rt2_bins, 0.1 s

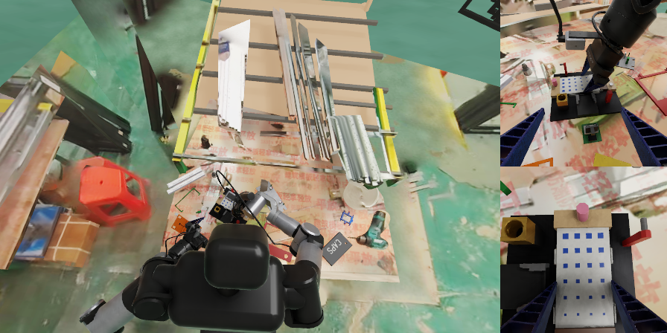R 398 32 26, 24 45 -86, 89 -46 1, 72. L 257 134 155, 75 -54 -39, -58 -82 2, 103. Camera 10 -49 1379, 42 1 -91, 5 -100 1

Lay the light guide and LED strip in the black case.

0 128 128 128 128 128 128 104 128 128 128 128 128 128 0
